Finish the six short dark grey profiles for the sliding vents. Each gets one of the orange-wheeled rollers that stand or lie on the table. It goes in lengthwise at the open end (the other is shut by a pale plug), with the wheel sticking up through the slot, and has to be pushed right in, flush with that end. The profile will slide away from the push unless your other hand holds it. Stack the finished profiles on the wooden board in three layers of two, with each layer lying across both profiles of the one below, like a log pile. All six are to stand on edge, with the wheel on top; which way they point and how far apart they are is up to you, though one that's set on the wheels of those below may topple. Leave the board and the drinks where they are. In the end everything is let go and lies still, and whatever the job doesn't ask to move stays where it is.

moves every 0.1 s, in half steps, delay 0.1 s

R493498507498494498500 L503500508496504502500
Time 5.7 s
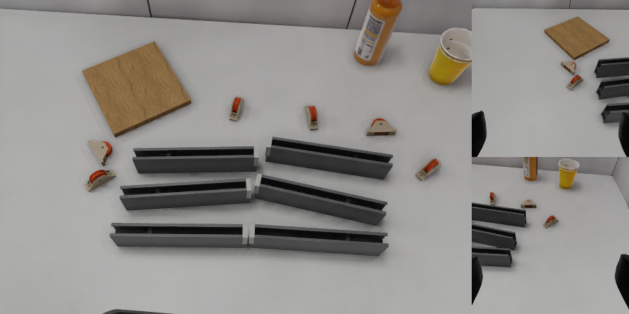C562 R573607262505546589600495498099 L422615280509555583600497491099

R485494511496488496500 L507498513493508507500
R470490525489476493500 L513498531485516513500
R457482536485466489500 L520492546482524518500
R446474545487458487500 L527492560482528520500
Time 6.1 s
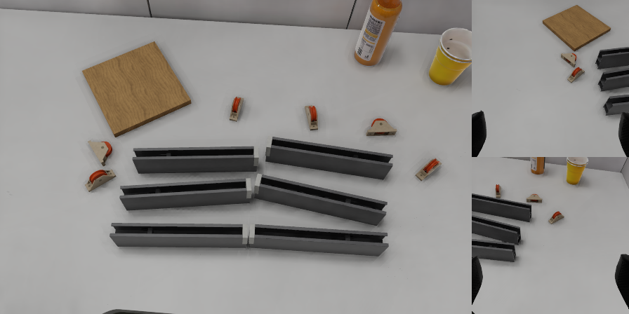C562 R570608264499551586600492505099 L423616282510562578599501487099

R442470549489454487500 L530494568480532520500
R436472552489452489500 L533502573480534520500
R434474552489452491500 L531508578480534518500
R431478554489454491500 L533520579479534516500
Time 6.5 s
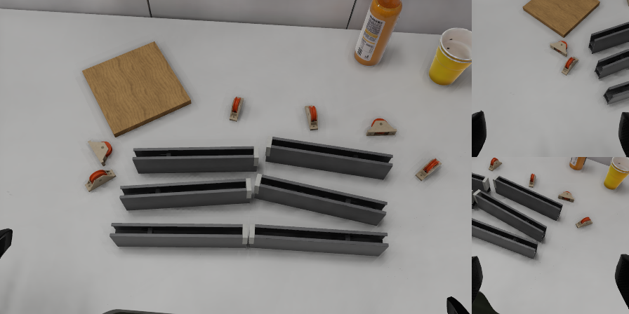C562 R561606271483560578594488531099 L427618292514574566595510469099

R429482555491454491500 L531528580479534514500
R449484541495468494500 L523520558487524509500
R451488541497472494500 L523524556489524507460
R450492543495472494500 L523534560487524507460
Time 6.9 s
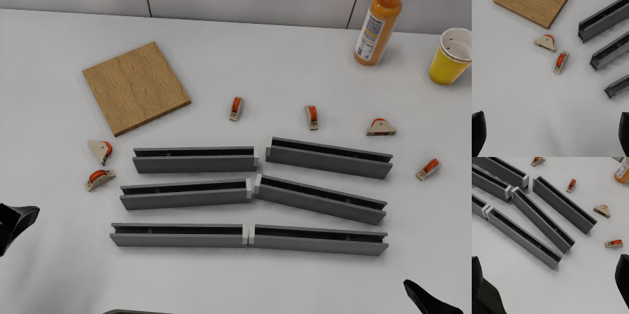C562 R551605278468567567584487553099 L431623302517583553587512452093

R449492541496472496500 L523532556489522507460
R443494541498470498500 L523540554487522507465
R439498542498468498500 L525548554487524507477
R439500542498470498500 L525548552486522505491
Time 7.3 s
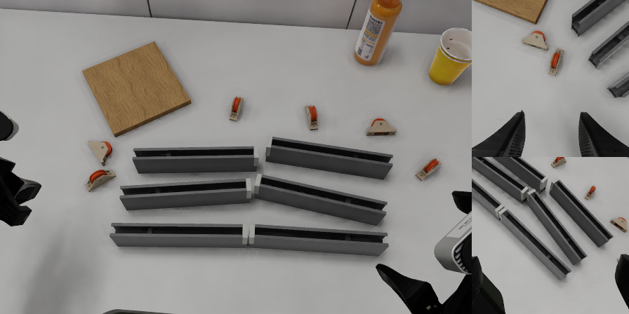C562 R544606283460571558574487566099 L434631309519589541580510441036

R436504542496470498460 L523556552486524505500
R432508542496468498460 L523562550486524505500
R431510540496468498460 L522566546486524505500
R427518541498468498475 L522570542486522503500
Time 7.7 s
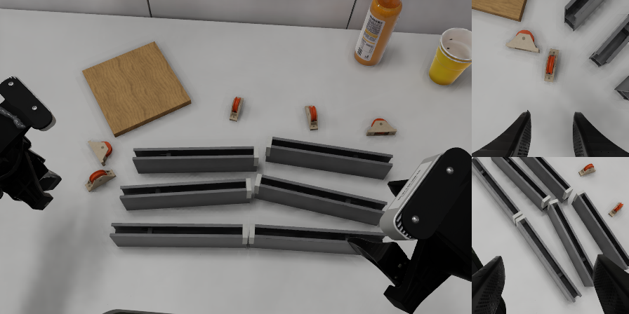C562 R534609289453575546561490579059 L436641316520594529571506430031

R425522541498468500487 L522572538488522503500
R423526539498468500500 L521572534488522503500
R423532537496470500500 L518558526492516501500
R423534533498472500500 L514542521494512501500
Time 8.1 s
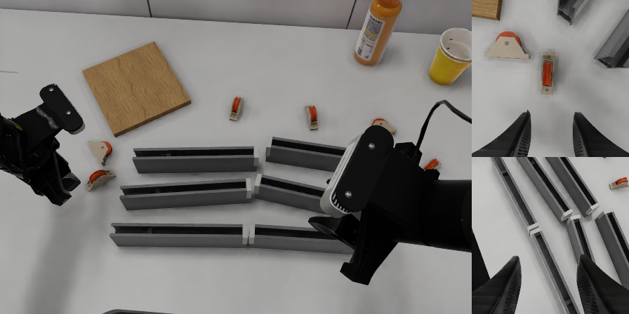C562 R523615294447578533545493589041 L438654321520596517562501422031

R423538533498472500500 L512532517496510500500
R444524525500480502500 L509520513498506500500
R446528521500482502500 L509510511
R442536519498480500500 L509502509
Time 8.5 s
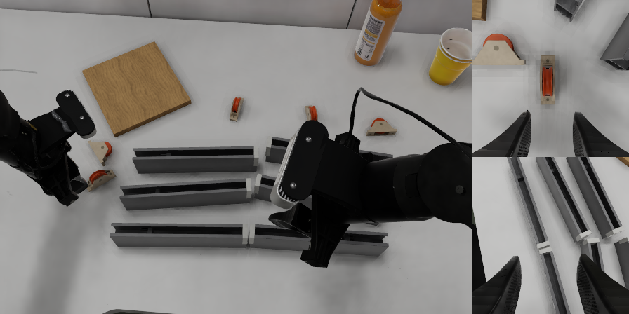C562 R513622298444580522532496595041 L439659322520597513558499419031

R432546520498478500500 L509498507
R447534517500484500500 L507498507
R449536515500484502500 L507498505
R445544513500482500500 L507498505
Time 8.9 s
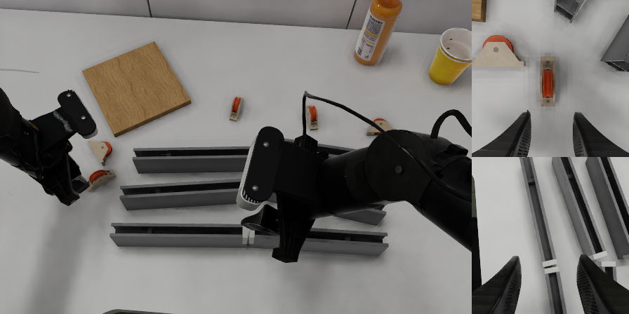C562 R504630299443581514521499598041 L439659323520597513558499419031

R437554512498480500500 L507498505
R451540510500486500500 L507498505
R457538508500486500500 L507498505
R459538508500488502500 L505498506
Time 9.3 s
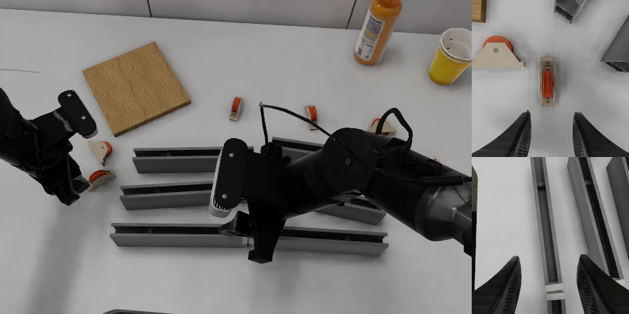C562 R497639300443582506512501599041 L440659323520597513558499418031

R458540506500488502500 L504500504
R462536503500490500500
R468526505502490500500
R476516506502494502500
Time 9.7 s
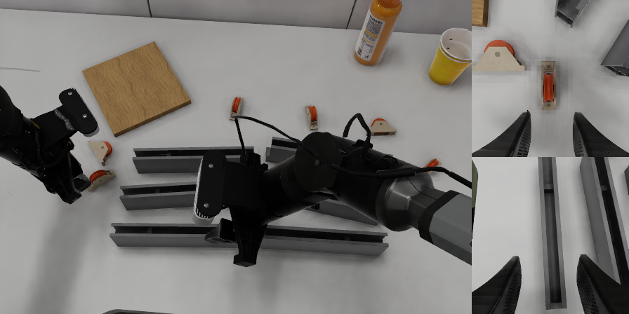C562 R492646300444583501505502600041 L440659323521597514558499419031

R480512506502496502500
R482510506502496502500
R480510506
R482510506500496502500
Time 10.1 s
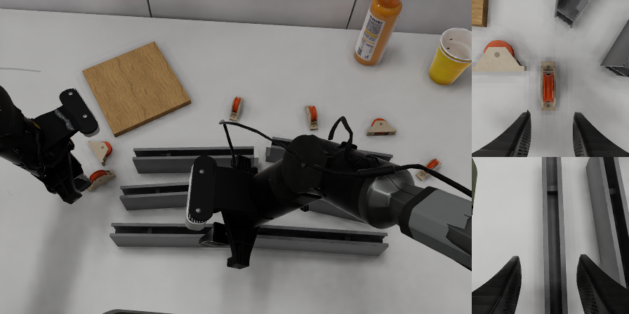C562 R489649299444583499502503600041 L440659323521597514558499419031

R482510506
R482510504500496502500
R484506503
R488502505
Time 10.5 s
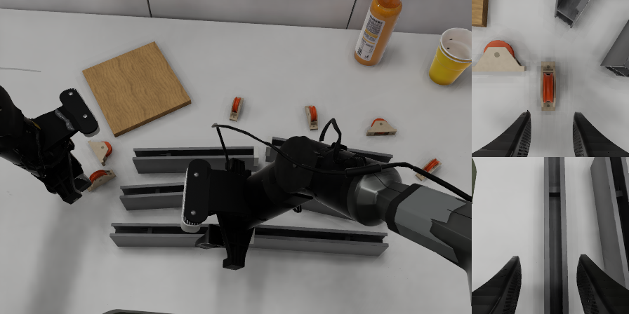C562 R488651299444583497500503600041 L440659323521597514558499419031

R490498505
R492496505
R493496507
R493496507
R493496507
R493496507
R492496505
R492496505
